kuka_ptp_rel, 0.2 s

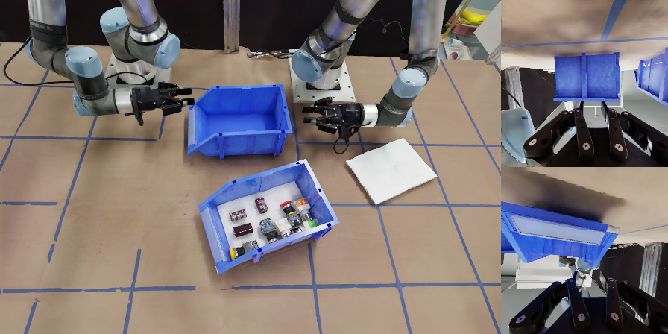R joints 61 -83 142 -71 -44 0, 236 -131 136, -24 96 -14, -95 -26 -15, 50. L joints -42 -106 -137 -112 50 -2, 295 244 129, -3 -100 -7, 100 -3 1, 40. Camera 870 12 807, -49 6 -87, 2 100 6

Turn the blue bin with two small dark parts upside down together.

R: PTP_REL {A1 0.23, A2 1.23, A3 1.87, A4 -2.89, A5 0.41, A6 0.83}
R: GRIP(49.7)
L: PTP_REL {A1 -0.48, A2 -0.44, A3 -1.71, A4 2.23, A5 -0.47, A6 -0.01}
L: GRIP(39.6)
